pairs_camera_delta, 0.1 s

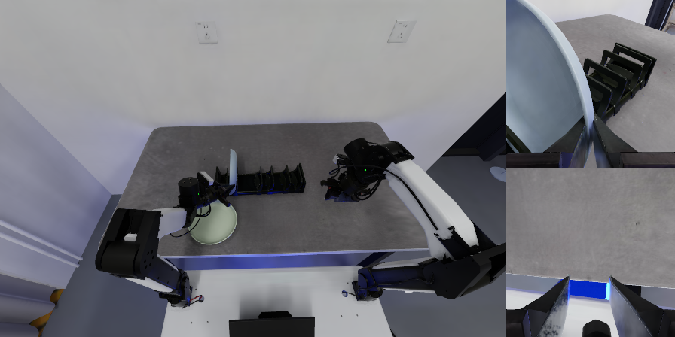R 256 98 671, -29 53 79, 96 21 20, 29. L -84 69 808, 73 -30 61, 68 46 -58, 4. Camera 799, -2 -64 -77

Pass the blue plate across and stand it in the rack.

R: position x=+0 y=+0 z=+0 rotation rx=+0.1 ry=+0.0 rz=+0.0 grip=+1 | L: position x=-1 y=+1 z=+2 rotation rx=+0.0 ry=-0.4 rz=+0.0 grip=-4
